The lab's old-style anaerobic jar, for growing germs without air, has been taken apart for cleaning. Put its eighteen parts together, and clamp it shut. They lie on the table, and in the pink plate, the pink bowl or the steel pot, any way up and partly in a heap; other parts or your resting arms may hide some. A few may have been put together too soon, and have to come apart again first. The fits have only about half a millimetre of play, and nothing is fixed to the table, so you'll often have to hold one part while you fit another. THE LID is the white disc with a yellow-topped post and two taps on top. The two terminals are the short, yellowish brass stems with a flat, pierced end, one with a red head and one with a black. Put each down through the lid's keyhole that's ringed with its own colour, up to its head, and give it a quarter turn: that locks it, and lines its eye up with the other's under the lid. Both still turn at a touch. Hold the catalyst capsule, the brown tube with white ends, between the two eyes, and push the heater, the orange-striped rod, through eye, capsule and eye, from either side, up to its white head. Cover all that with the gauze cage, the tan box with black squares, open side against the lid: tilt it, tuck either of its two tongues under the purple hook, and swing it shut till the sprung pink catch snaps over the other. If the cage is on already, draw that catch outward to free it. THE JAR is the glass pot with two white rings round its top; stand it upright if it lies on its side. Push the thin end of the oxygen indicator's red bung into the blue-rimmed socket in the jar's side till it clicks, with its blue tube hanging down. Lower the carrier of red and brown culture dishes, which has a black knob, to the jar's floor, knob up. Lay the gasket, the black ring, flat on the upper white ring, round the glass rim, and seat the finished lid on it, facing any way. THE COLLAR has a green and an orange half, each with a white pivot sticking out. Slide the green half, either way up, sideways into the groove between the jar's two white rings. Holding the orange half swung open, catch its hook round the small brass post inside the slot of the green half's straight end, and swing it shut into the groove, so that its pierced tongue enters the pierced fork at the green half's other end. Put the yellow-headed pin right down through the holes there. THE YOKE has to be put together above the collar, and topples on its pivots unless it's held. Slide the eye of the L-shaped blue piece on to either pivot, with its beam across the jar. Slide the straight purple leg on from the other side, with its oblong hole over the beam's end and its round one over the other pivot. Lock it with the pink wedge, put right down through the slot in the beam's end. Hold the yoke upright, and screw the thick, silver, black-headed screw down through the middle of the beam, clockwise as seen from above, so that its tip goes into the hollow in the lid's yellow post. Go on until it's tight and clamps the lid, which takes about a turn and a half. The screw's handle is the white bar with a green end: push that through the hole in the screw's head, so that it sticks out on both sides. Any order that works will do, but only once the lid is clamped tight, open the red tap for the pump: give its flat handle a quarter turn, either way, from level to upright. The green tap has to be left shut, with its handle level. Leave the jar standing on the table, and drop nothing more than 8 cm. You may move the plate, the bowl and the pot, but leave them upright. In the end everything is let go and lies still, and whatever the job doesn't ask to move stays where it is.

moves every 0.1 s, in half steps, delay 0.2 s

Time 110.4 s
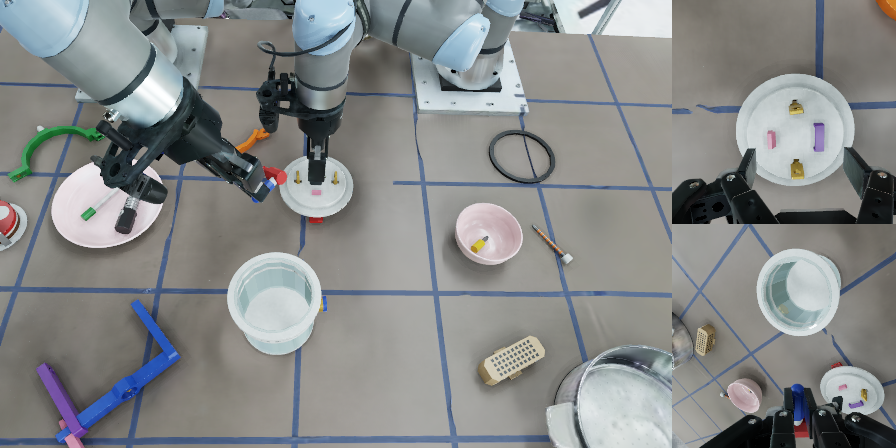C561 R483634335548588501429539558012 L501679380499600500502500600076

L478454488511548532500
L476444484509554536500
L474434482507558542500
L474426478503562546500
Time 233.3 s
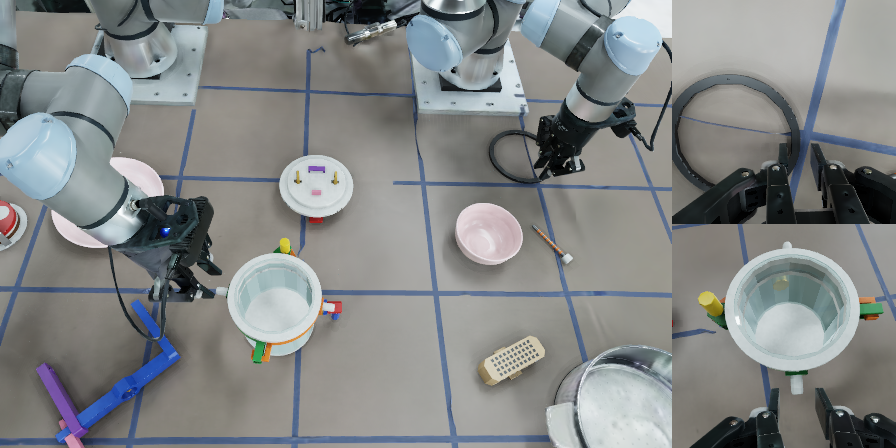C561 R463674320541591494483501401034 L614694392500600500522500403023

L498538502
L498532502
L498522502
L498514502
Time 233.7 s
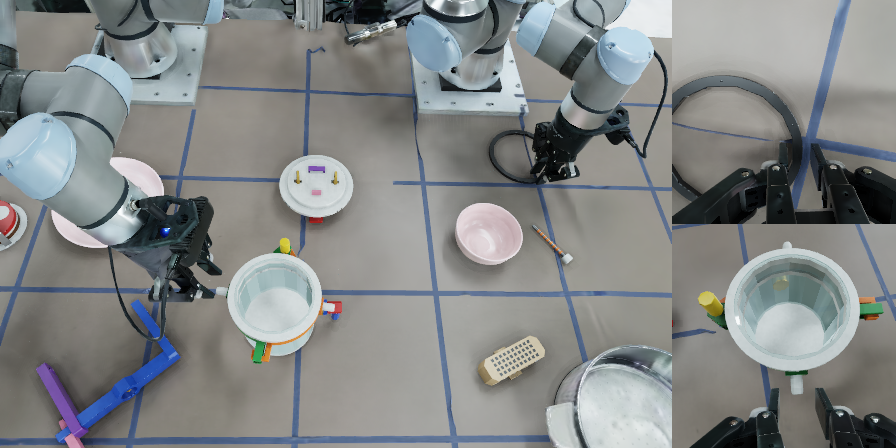C561 R463674320541591494483501401034 L614699392500600499522499402023

L498508502500502500478
L498506500500502500478
L498504500500502500478
hold
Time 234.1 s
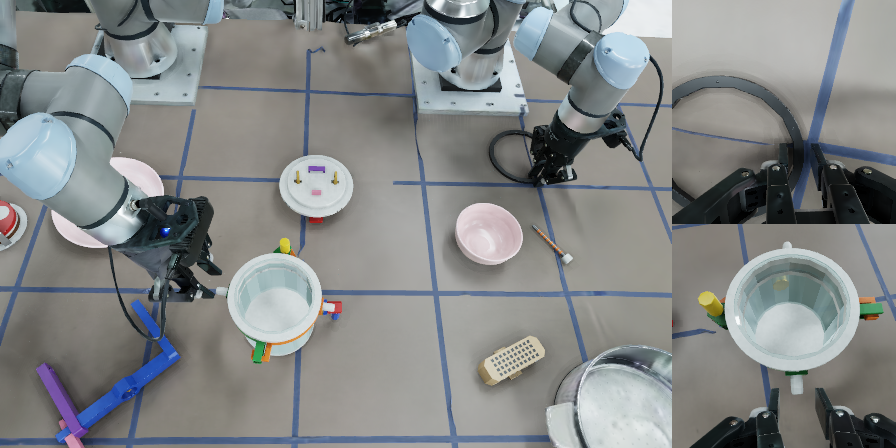C561 R463674320541591494483501401034 L614701392500600499522499402023

L498500500500500500492
L498496502500500500492
L498484502500500500492
L498472502
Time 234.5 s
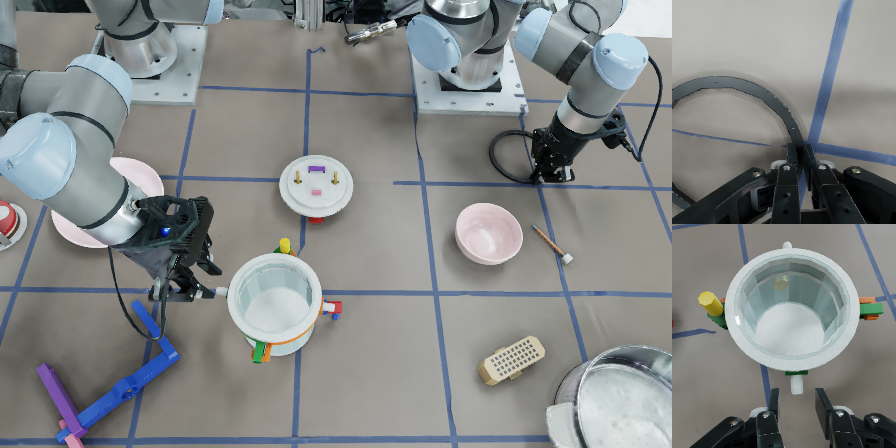C561 R463674320541591494483501401034 L614701392500600499521499402009

L500470500
L502462500
L502458500
L502454500
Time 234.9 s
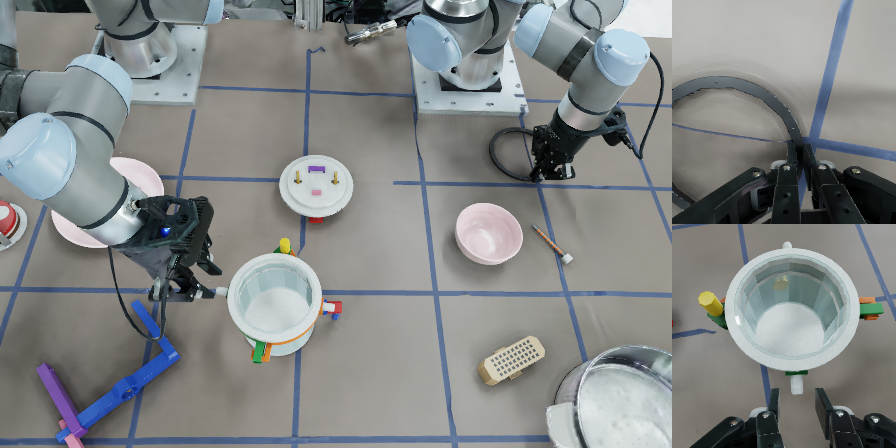C561 R463674320541591494483501401034 L613699393500600500521500402009

L502450500
L502448498
L502456498
L502468498
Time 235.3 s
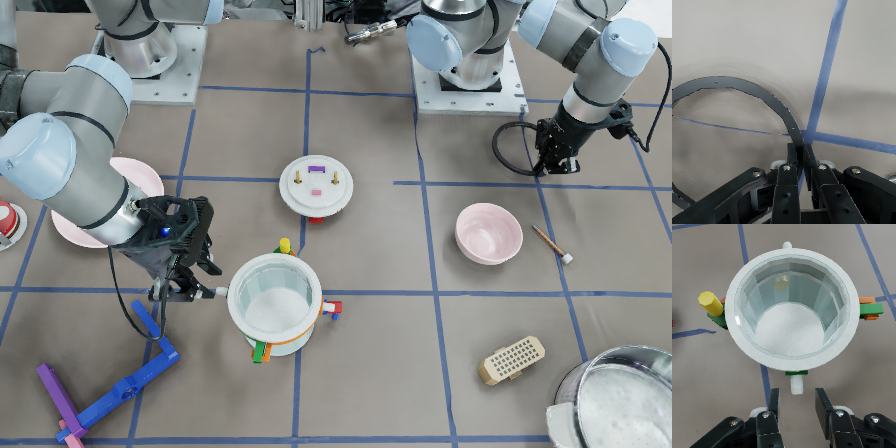C561 R463674320541591494483501401034 L613694393500600499521499402009

L500478498
L500486500
L500492500
L500494500
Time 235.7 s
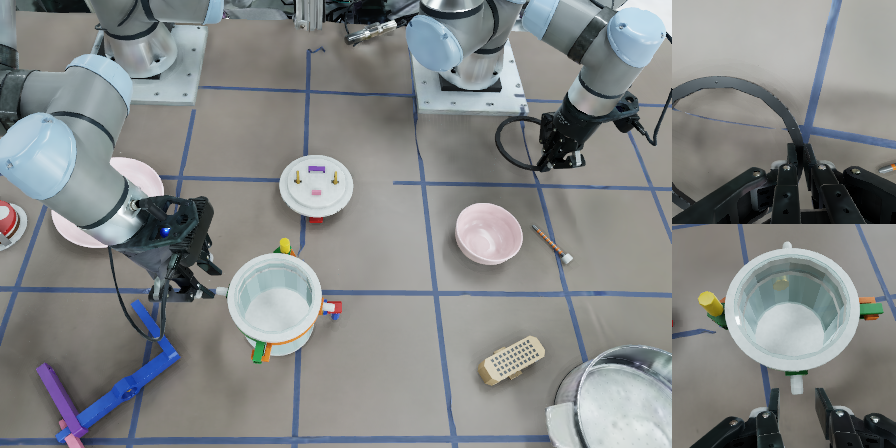C561 R463674320541591494483501401034 L614690393500600499521499402009

L502496500
L502496498
hold
hold
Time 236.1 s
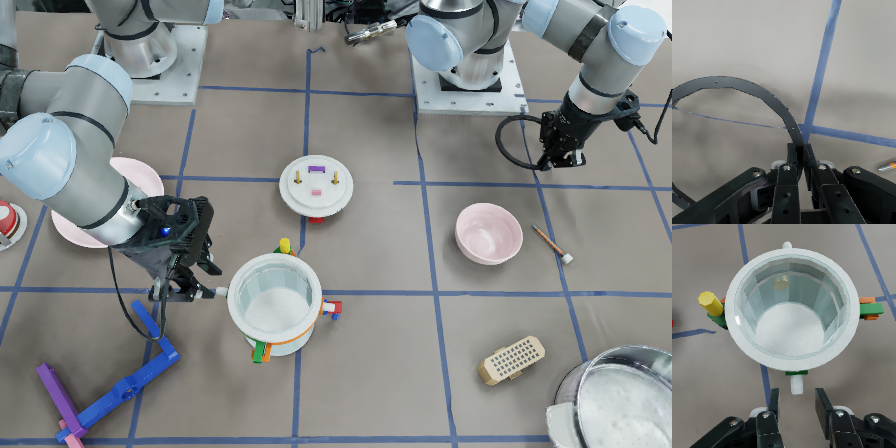C561 R463674320541591494483501401034 L613690393500600499521499402009

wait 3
L500500498
L500494486502498500492
L499488468502494500492
L497478446502492500492
L493468422500488502492
